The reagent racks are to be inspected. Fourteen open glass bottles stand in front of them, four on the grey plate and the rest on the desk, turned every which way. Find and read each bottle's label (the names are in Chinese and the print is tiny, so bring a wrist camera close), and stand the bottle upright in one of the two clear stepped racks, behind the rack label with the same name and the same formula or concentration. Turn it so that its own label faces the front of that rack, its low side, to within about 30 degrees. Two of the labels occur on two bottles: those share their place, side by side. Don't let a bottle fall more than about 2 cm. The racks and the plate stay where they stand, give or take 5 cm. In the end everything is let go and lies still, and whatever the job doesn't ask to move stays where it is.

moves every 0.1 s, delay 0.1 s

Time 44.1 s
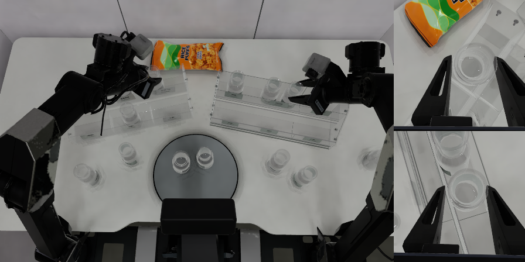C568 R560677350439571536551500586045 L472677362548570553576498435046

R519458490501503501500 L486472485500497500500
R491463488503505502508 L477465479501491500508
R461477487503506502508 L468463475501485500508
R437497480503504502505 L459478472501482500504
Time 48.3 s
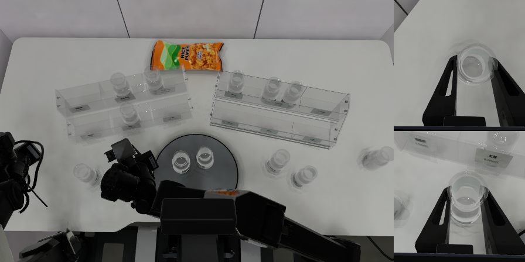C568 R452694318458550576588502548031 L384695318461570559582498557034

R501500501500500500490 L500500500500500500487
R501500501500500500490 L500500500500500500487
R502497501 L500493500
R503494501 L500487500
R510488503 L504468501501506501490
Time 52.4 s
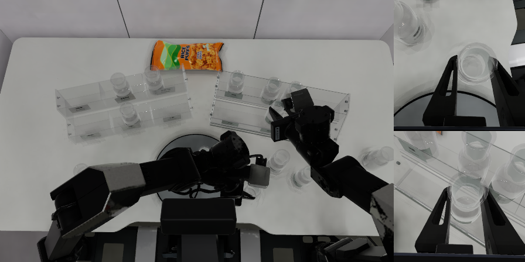C568 R548679340472550582595501532031 L534693290568572485482497402034

L501498500
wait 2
R500502500 L500501500
R501505500500500501490 L500503500
R501508500 L499506500
R501511500 L499508499
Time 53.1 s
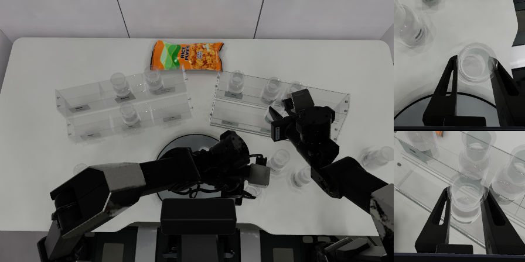C568 R548679340471549582595501532031 L534693290569571486482497402034

R500512500 L499508500
R500515500 L499508500
R500517500 L499506500
R500519500 L499504499
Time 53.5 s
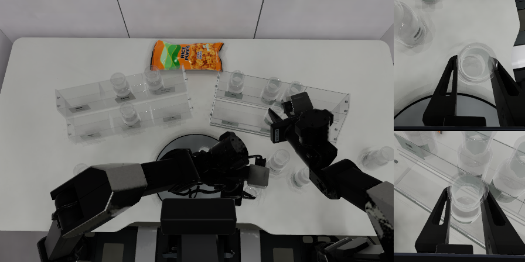C568 R548682341471549583595501532031 L534694290570570486482498402034

R500521500 L499503499
R501521500 L499503500
R501518500 L499503500
R501515499 L499503500
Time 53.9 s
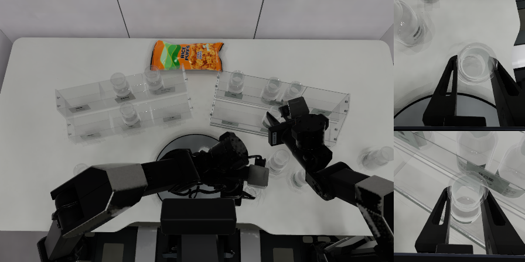C568 R548689341471549582595502532031 L534694290569570486482498402034

R500510499 L500502500
R500506499 L500502500
R500503500 L499502500
R500502500 L499502500
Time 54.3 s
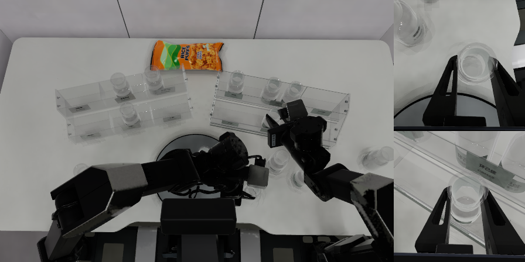C568 R548691341471549582595502532031 L534694290570570486482498402034

R500502500
R500503500
R500502500
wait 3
R500501500500500500515 L500501500500500500514
R500500500500500500515 L500501500500500500512
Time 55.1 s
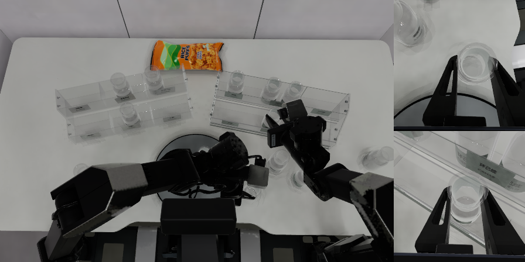C568 R548691341471549582595502532035 L534694290569570486482498402037

R500500499500500500510 L499500500500500500508
L500497500
R502496494 L497493501
R503492490 L494489501
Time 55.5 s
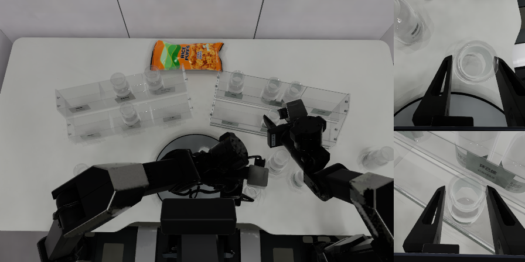C568 R548691340471550582595502532045 L534695290569571485482497402045

R507480478499496500500 L483481503501498499500
R509471469499492499500 L474473505501496499500
R504467459498484498509 L461470508502487500508
R495470452496476498509 L453470511504480501508
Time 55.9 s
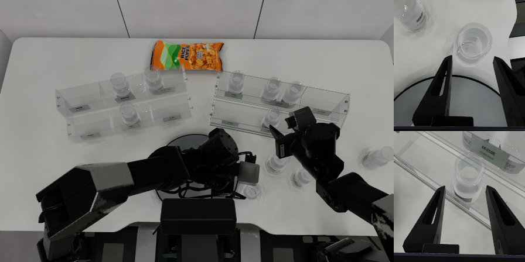C568 R550686330464554576591501542047 L527691292568572489487497401047

R484485450495473497505 L447473510505477501505
R477496453496473496500 L447475510505475500500
R470505451494471494500 L448481514505475500500
R467505450495470493500 L449484517505476500500
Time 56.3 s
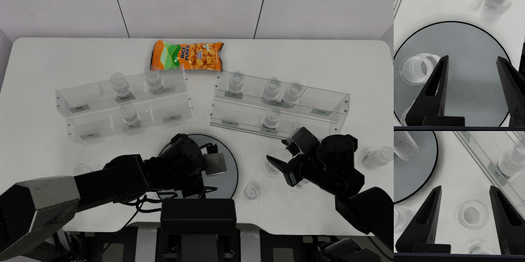C568 R544682311443562554570501572053 L507684297564576516521503402053

R468503453497472494500 L460490524504480500500
R470504456497476495500 L472494527504484499500
R478503468498484497500 L485499523502489499500
R485501478500489498500 L494502516501493500500
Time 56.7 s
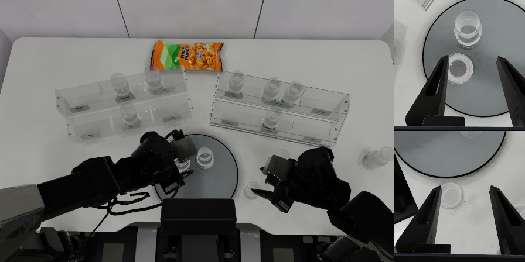C568 R532685293434570528540501592053 L492682308556574536546508412053

R493500489500495499500 L499501509501497500500
R497499495 L500501504
R498499498
R498499498
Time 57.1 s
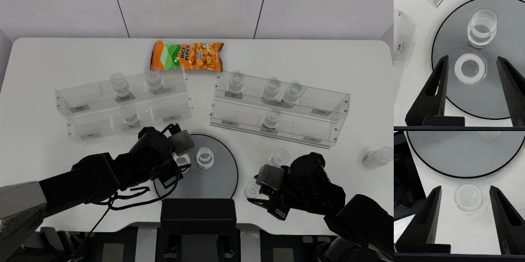C568 R531685290434570526537501593053 L492682310555574538549508413053

R498499498
R498499498
hold
hold
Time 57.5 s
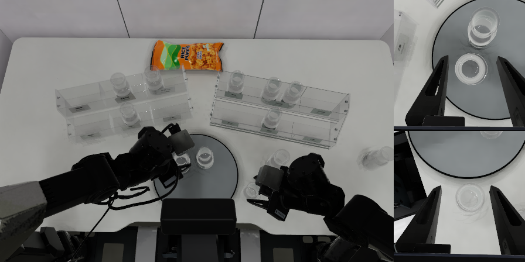C568 R530685290434570525536501593053 L492682310555574538549508413053

hold
hold
R501503503
R503506506
R503516505 L499512500500500496500
